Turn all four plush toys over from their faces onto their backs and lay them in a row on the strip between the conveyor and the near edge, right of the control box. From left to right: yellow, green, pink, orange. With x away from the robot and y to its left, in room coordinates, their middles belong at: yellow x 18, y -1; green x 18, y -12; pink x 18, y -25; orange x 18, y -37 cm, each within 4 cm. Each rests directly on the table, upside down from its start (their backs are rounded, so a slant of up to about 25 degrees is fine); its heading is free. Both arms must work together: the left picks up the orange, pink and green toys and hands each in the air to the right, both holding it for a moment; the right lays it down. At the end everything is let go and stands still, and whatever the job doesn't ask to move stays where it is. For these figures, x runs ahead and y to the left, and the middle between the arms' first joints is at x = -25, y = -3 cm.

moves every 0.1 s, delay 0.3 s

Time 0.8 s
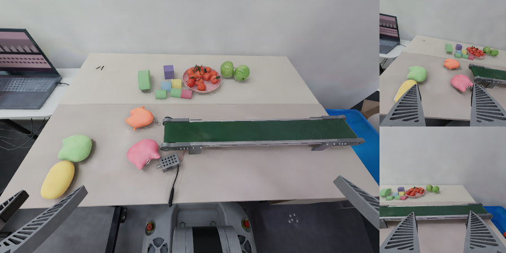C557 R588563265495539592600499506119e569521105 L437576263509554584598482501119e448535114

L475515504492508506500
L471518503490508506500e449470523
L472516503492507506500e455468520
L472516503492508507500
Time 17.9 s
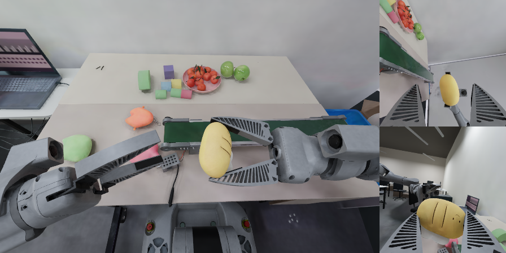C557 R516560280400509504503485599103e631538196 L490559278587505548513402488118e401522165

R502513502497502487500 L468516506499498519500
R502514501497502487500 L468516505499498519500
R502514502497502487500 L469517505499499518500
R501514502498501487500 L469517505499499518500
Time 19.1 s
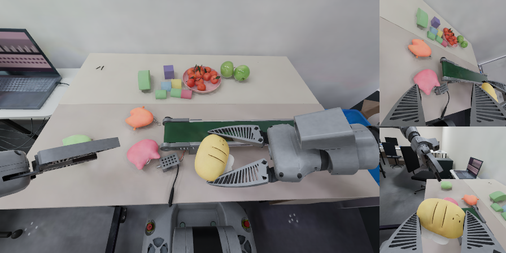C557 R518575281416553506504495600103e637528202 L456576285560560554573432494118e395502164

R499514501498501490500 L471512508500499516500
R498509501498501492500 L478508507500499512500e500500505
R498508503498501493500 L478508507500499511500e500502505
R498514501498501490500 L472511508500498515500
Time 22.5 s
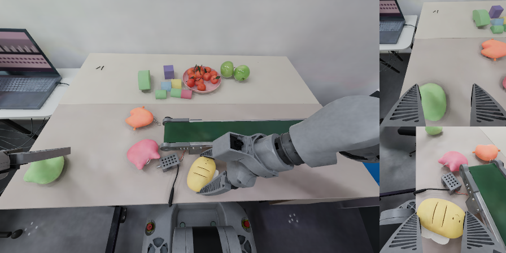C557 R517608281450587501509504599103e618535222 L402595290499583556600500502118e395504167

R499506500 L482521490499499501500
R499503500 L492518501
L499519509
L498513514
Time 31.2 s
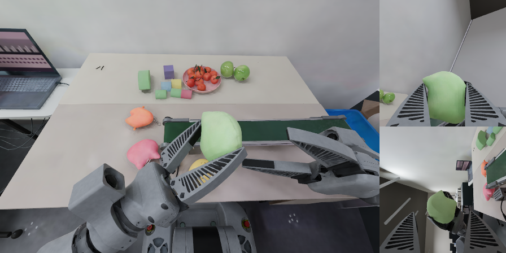C557 R536553274403481514481598506119e634537191 L519549282575463555540460418090e434554155

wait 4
R485498504501500500500
R472495507503500500500
R471494507503500500500
R475495506
R479497505
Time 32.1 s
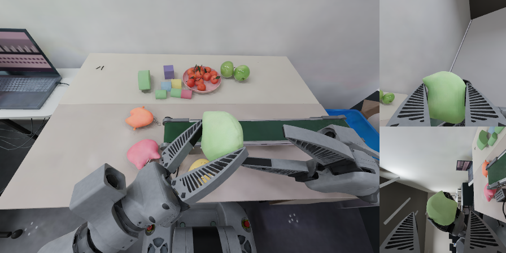C557 R534552275403481514482598506119e633538191 L519548282575463554540461417089e434554155

R482497503
R485498503
R488499502
R491499502
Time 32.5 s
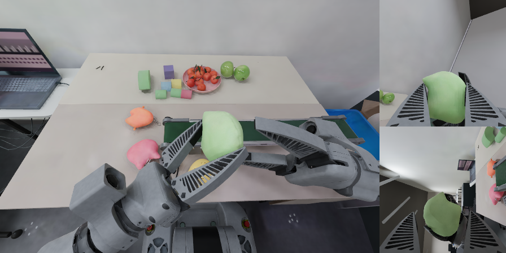C557 R523550277403481514482598509119e629541193 L519548282575463554540461417089e434554155

R492500501
R493500501
R493500501
R493500501
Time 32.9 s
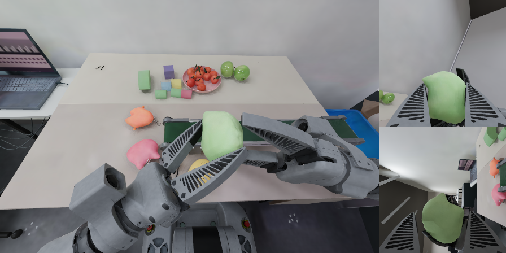C557 R519550278403480514482598509119e628542194 L519548282575463554540461417089e434554155

R493500501
R495500501
R497501501
hold
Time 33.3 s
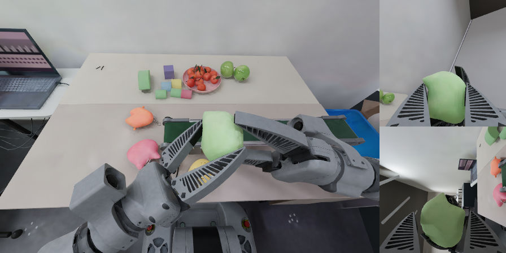C557 R517549278403480514482598509119e627543195 L519548282575463554540461417089e434554155

hold
R500502500
R500502500
hold
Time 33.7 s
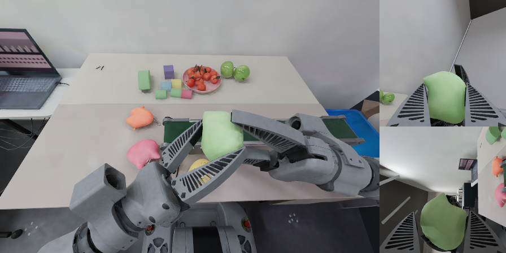C557 R515549278403480514481598509119e626544195 L519548282575463554540461417089e434554155

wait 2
R499501500500500500494
R499501500500500500494
R499500500500500500488
R499500500500500500488
R499500500500500500488
R499500500500500500488
R500499500500500500488
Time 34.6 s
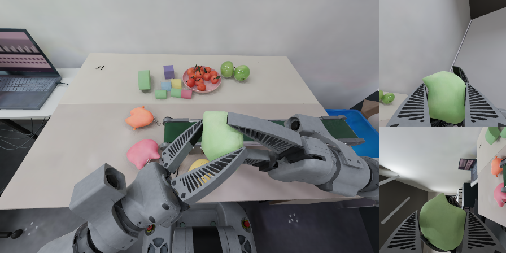C557 R515549278403480514481598509105e626544195 L519548282575463554540461417089e434554155

R500499500500500500488
R500499500500500500494
R500499500500500500494
R500499500500500500494
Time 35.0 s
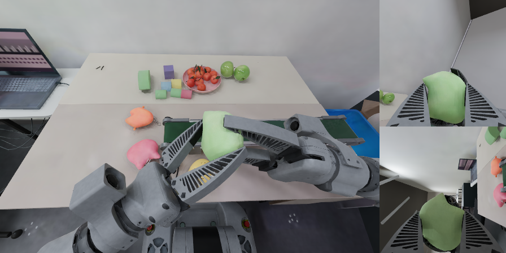C557 R515550278403481514482598509096e626544195 L519548282575463554540461417089e434554155

R500499500500500500504
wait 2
L500501499500500500532
R501500499 L499501499500500500532
R511503498501500499500 L490506495500501501529
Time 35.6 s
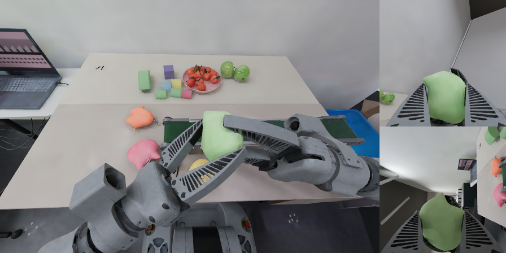C557 R515549278403481514482598509096e626544195 L519548282575463554540461417089e434554155

R521507497503499497500 L480512492500502503506
R522513496506497490500 L474516496501505509500
R519514498509497485500 L476517499502508515500
R516511500511496483500 L478516503503510517500
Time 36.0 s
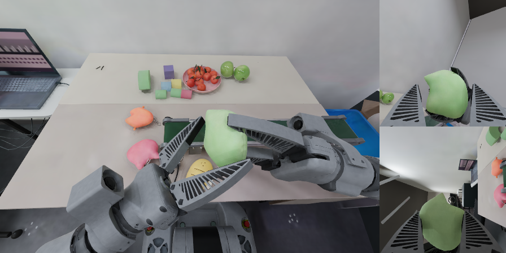C557 R517549278403481513482598510096e627542195 L517549281576463553540462417118e432553156

R514513499511496482500 L480516504503511518500
R514512500511496482500 L478516507503510518500
R514514500511496482500 L477515508503510518500
R514515500511496482500 L476516510503510518500e471468538
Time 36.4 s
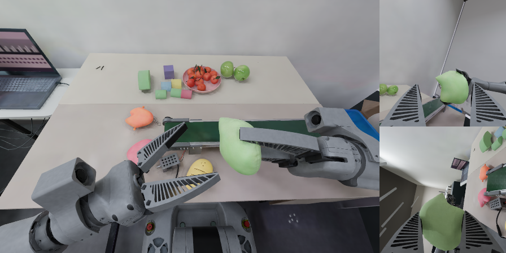C557 R524554278400495508497598520096e632537197 L509555279586475545537470412118e422548160

R514516501511496482500 L475516512504510518500e473465541
R514517501510496483500 L474516513504510518500
R513517501510496483500 L474515515504510518500
R513518502511496482500 L474515517504510518500
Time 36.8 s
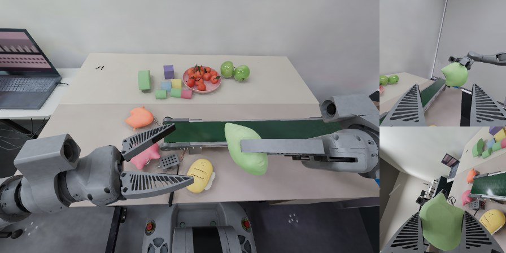C557 R529560278402521504521590538096e637530199 L501563281596499528528482406118e411537174

R512519502511496482500e502495503 L473514518504509518500e491466542
R512519502511496483500e500498503 L473513519504509517500e490454546
R510521500510496483500 L469511521506509517500
R509524499510496483500 L467507526507509518500
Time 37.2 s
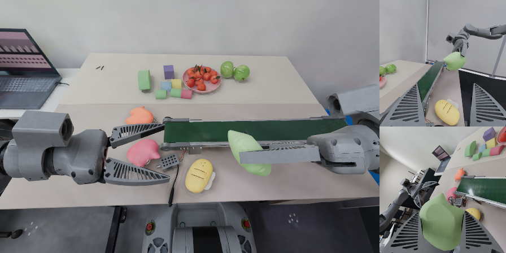C557 R534567279410543504539576552096e639525201 L492572284596523514516490402118e405526190

R510522502511496483500 L469505527507509517500e504447549
R510523501511496483500 L468500530508509517500
R509523501510496482500 L468499533509510517500e515451547
R508524501510496482500 L471497534509510517500
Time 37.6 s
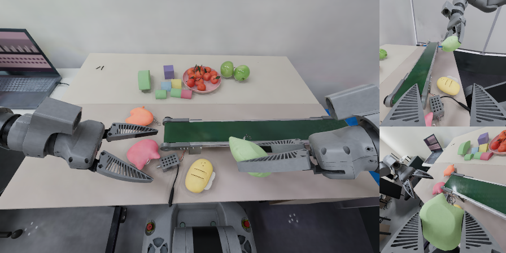C557 R538575280421561508551556565096e639524202 L483583287589545499502494400118e404510208

R507522503511495483500 L474497534508510517500
R506523502511495483500 L477500530507511516500
R505521502510496485500 L481500526507510514500
R502513501507498490500 L491495522506507509500
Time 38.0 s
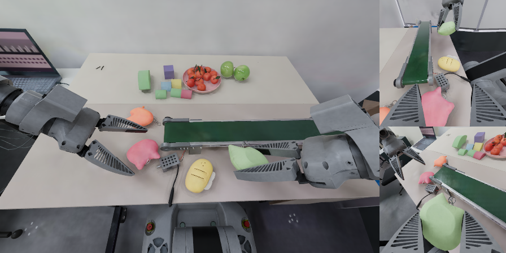C557 R541583280436575514558536574095e639524204 L472590291577563491491497400118e408495223

R501512501504499494500e501497503 L492502512503504506500
R501515500502499496500e502495502 L489506508502503505500
R503510506503499497500 L490506507501503504500
R504509506503500497500 L493504506501502503500
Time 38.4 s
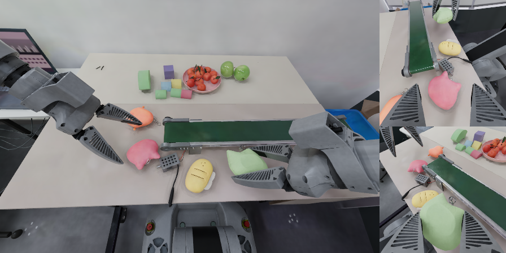C557 R543592281451584522559513580095e636527205 L463592299561578486478500402118e418486236

R501508502502500497500 L496499509502502502500
R500508502 L497501506502502501500
R501508500501499498500e502496501 L497502505501501501500
R503508501e504494501 L497502503500501502500
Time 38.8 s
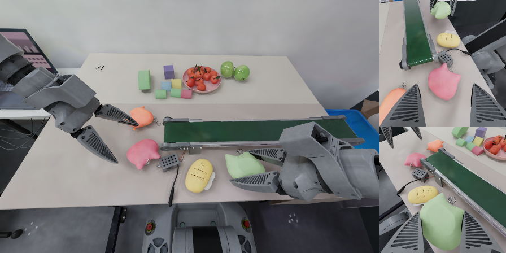C557 R544596281454586523558509581095e637526206 L459595301556582485475499403118e423486240

R504503507503500498500 L497501504
R503504505502500498500 L498500505501501501500
R501504502 L499500504
R501502502 L501499502
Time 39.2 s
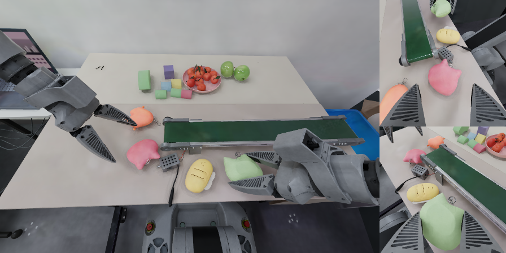C557 R544599281456586524558507581095e637526206 L456597302553583484473499404118e427486243

R503502503
R503502503
R503501502
R503501502
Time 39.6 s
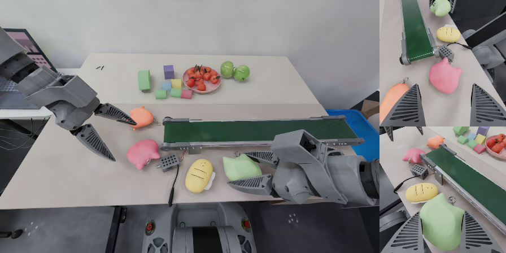C557 R543600281456586525557506582095e637527206 L456597303552584484473499404118e429486244

R503501502
R502501501
hold
hold
R501510500 L508512497500501500500
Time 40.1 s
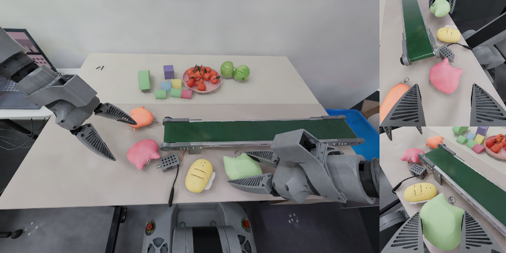C557 R544600281457586525558505582095e636527206 L456597303552584485473499404118e429487244

R502518500501500499500 L516524495501502500500
R499519499 L518528492
R497515497 L515524492
R496511498 L511521494e510511504
R496509498 L509519494e510511504
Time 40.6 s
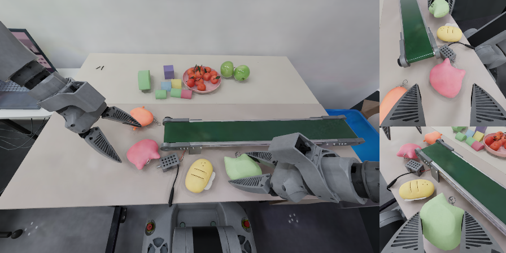C557 R545605282458587527558503582095e636528205 L460602303552584485471501404118e430488244

R496508498 L509511499
R497506498 L508508500
R497505498 L506509498
R497504498 L505508498
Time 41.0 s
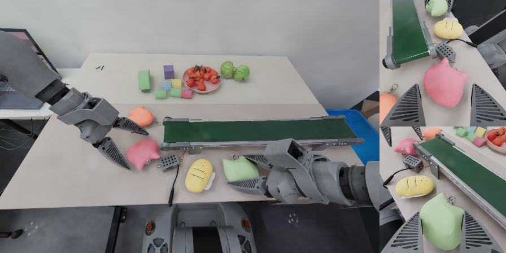C557 R545609282458587527558503582095e636529204 L464610300552584484471500404118e432491245

R496503497 L503507498
R496503498 L503507498
R497503498 L502507498
R497503498 L502507498
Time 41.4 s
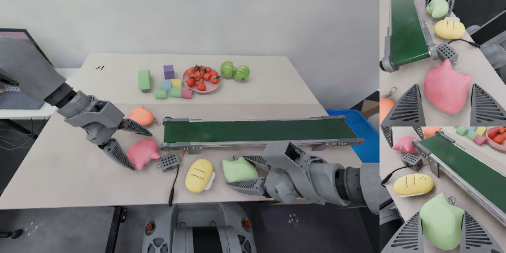C557 R545611282458587527558503582095e636529203 L466612301552584485471501404118e434492246

R497502498 L502506498e506506502
R497501498 L501504498e506504502
R497501498 L502498503
R497501498 L501498503
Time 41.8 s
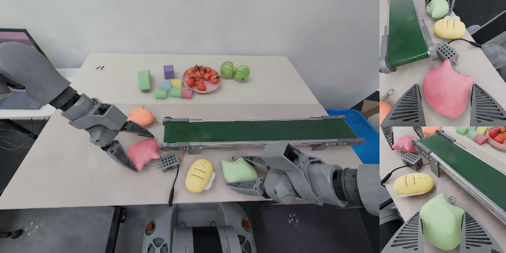C557 R545612282458587527558503582095e636530203 L467615299552584484471500404118e434494246

R498500499
hold
hold
hold
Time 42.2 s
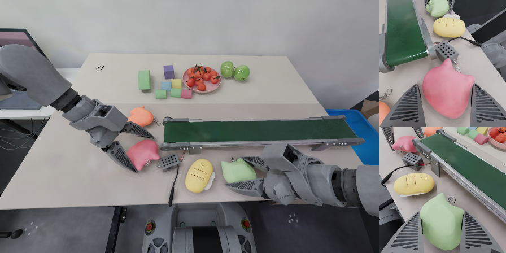C557 R545612282458587526558503582095e636530203 L467615300552584484471500404118e436494247

hold
R500500500500500500526 L501500500500501500460
R500499500500500500526 L501499500500501500460
R503488496500500500518 L501499500500500500460
R507477493 L500498500500500500460
R510472492496504504500 L498499501500500500460
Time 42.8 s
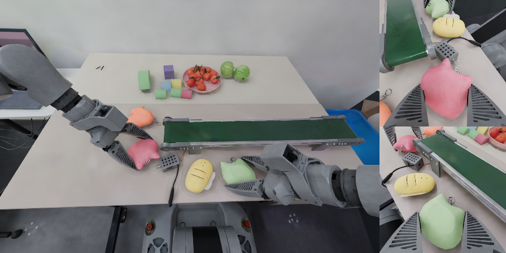C557 R545612282458587526558504582109e636529203 L467615300552584484470500404100e436494247

R510472491491507509500 L498500500500500500460
R508478494489508512500 L500492500
R507484497489508513500 L502484499
R505487498489508513500e504497490 L500473500
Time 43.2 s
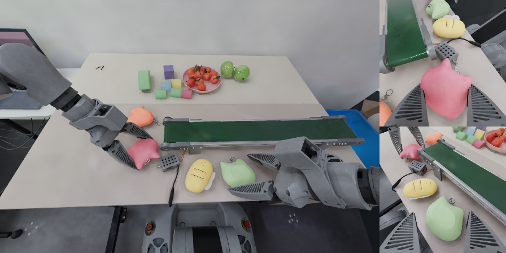C557 R546602279454585524560511579119e639525202 L467615300552584484470500404100e436493246

R504488498490508512500e501502491 L502465500500499499490
R501498491491505508500 L501471502
R500497492490505509500 L503473501499498494490
R500490496489507512500 L508470498498497489490e490496494
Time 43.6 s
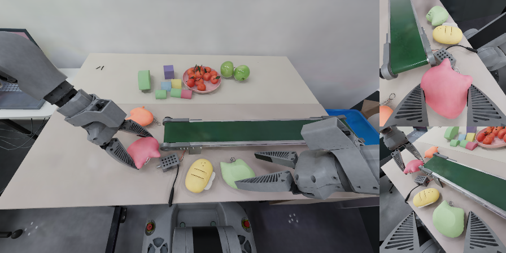C557 R547594279440578518564533570119e643520199 L469607299553583483470500405100e432487245

R501488499488509513500 L511470497499496487490
R500488499488509513500e496510493 L511475495499496487490
R499488500489509514500e494515493 L514477495499496486490
R496493491487508515500 L515480493498497486490
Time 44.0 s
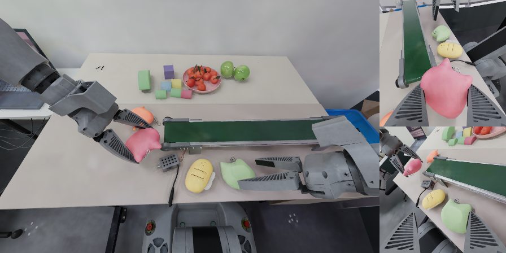C557 R546591276430571512563552558119e643521197 L472595299562577485474502404100e427482243

R496493491486508514500 L517484491498497486490
R498490496487508513500 L518486492498496486490
R497490498488508514500e494513495 L519487491498496486490
R497490498488508514500e493515493 L520488491498497486490
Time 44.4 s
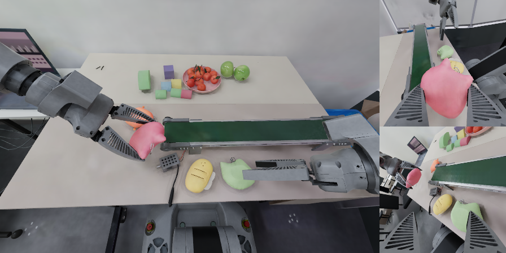C557 R545585276419558511557572540119e642524194 L479586297577563488480506402100e423484240

R494491494487507515500 L522489490498497486490
R495490495488507514500 L523491489498497486490
R496489497488508514500 L523492490499496486490
R496491497487508514500 L524493490499496486490
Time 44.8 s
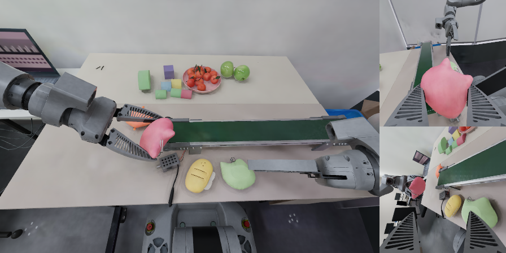C557 R543580276410543512544587520119e640528192 L488579295588546491486507401100e420490237

R496492498487508514500 L524492489498497486490
R496492498488508513500 L524492489498497486490
R496492497488508513500 L525493488498497486490
R496493497488508513500 L526493489498497486490
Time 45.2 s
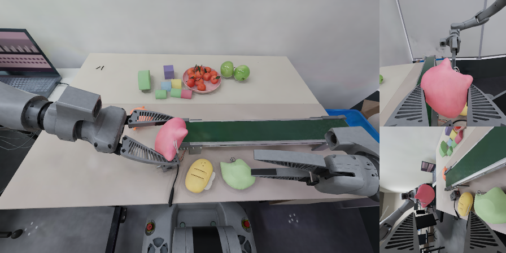C557 R541575275405526516527596500119e639531188 L498575292596527496494508401099e419496235

R497493497487508514500 L525493489498497486490
R497492498487508514500 L525492489498497486490
R497493498488508513500 L524492489498497486490
R497494497489507512500 L522492490498497487490
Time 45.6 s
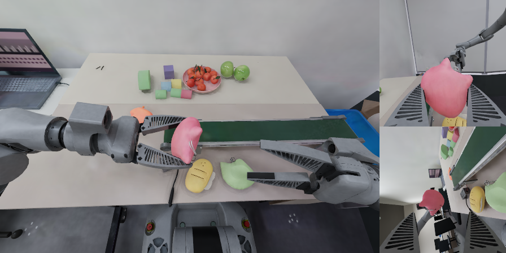C557 R539569275404511524506598482119e639532184 L507570289600508501500507400099e421505234

R496496495492504508500e496506486 L515496492499498492490
R496489495492505509500e499502484 L519490491499498493490e498510493
R494479495490506512500 L526480491499498491490e496508493
R495489494493504507500 L517489490499499494490
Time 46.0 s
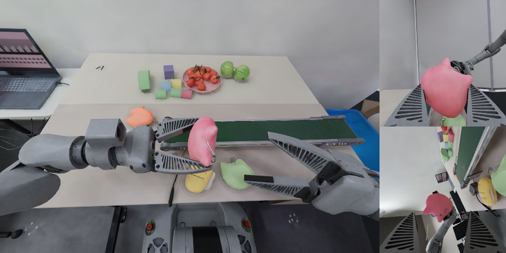C557 R539566275406499534487593467119e639533178 L516567287599490505506505400099e424513233

R498498496 L506499494
hold
R500498500
R500497500
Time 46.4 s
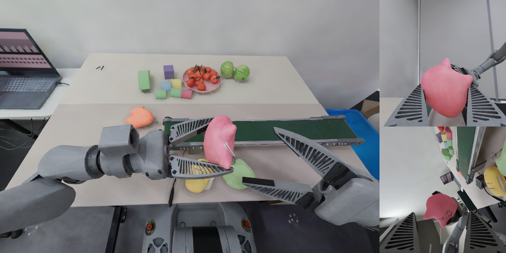C557 R537560274409492540475588459119e639533173 L524561285598481508508503400099e423516231

R500497500
R499498500
hold
hold
hold
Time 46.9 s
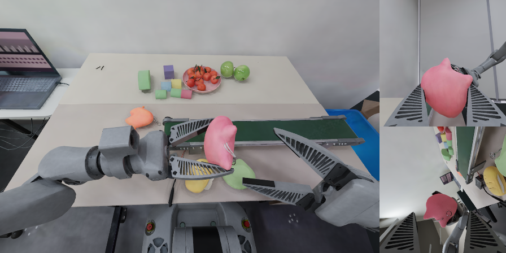C557 R537560274409492540475588459119e639533172 L524562284598481508509503400099e423516231

R487500508501500500500
R476500515502500499500
R474498516503499498500
R478497513
R481498511
R483499508
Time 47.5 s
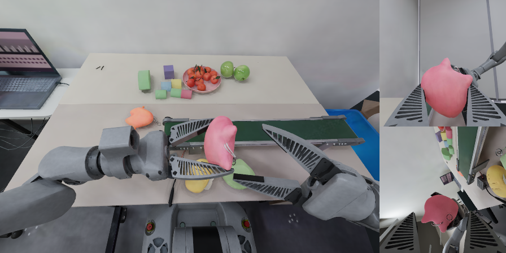C557 R532561277409492540475588460119e637536174 L524562284598481508509504400099e423516231

R486500507
R488500505
R491500504e491509501
R492501502e492508500
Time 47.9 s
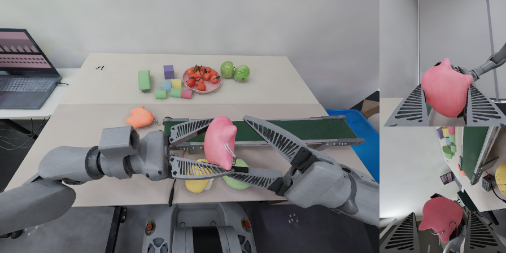C557 R525560281409492540476589461119e633540177 L524562284598481508509504400099e423516231

R493501502
R494504501
R494503502
R494502502
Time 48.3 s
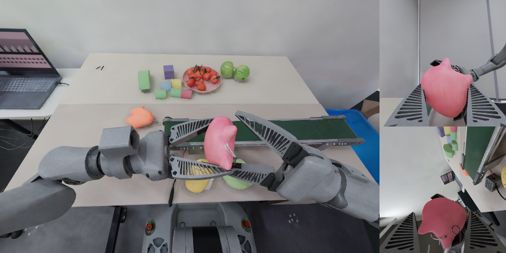C557 R522559282409492540475589461119e631543178 L524562284598481508509504400099e423516231

R495502501
R497502500
R498502499
R498502499
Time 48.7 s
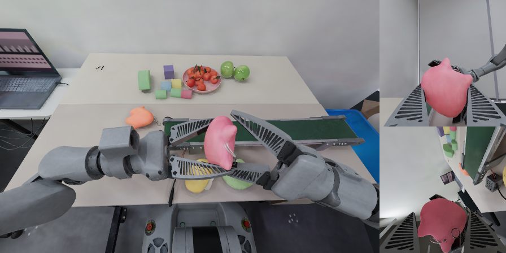C557 R520560283409492540475589461119e629544179 L524562284598481508509504400099e423516231

R498503499
R499503499
hold
hold
hold
